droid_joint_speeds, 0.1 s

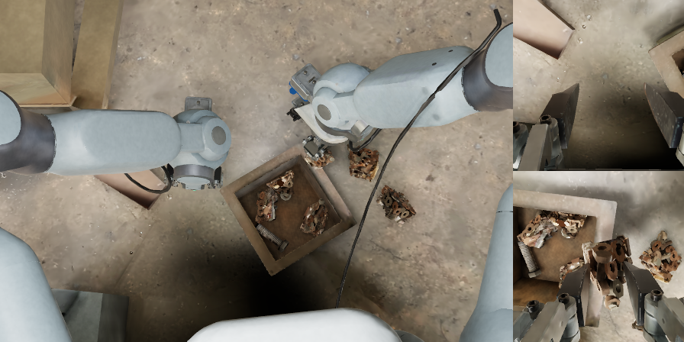R joints 33 70 -116 90 131 -30 15, 410 -131 176, -4 4 -100, 58 -81 -5, 30. L joints -28 -69 105 -97 -160 14 -50, 370 110 185, 0 10 -99, -14 -98 -10, 56. Camera 107 20 1450, 21 -2 -98, -10 -99 0

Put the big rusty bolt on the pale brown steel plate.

[-0.05, -0.05, -0.01, -0.44, 0.01, -0.15, -0.22, 1.00, 0.31, -0.24, -0.33, 0.10, -0.37, -0.58, -0.39, 0.45]
